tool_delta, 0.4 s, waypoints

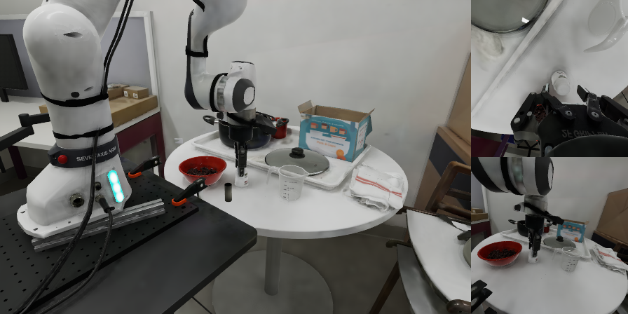R 12 430 855, -2 100 -2, 9 -2 -100, 71. Camera 482, 0 40 91, 100 0 0

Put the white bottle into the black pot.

R508494508501502500501
